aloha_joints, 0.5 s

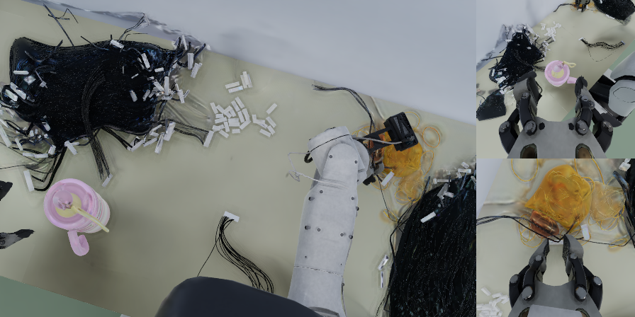R joints -55 -111 95 -63 -109 56 60, 512 -181 13, 29 -35 -89, -76 -65 0, 26. L joints 173 -55 -159 -127 41 -57 1, 197 384 279, 59 -58 -56, -70 -71 0, 69. Camera 189 5 1282, 19 6 -98, 29 -96 0
[3.020, -0.958, -2.782, -2.215, 0.724, -0.998, 0.015, 0.57, -0.967, -1.932, 1.652, -1.098, -1.911, 0.979, 1.047, 0.21]

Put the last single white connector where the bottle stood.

[3.020, -0.958, -2.782, -2.215, 0.724, -0.998, 0.015, 0.58, -1.092, -1.920, 1.548, -1.322, -2.006, 0.761, 1.234, 0.00]
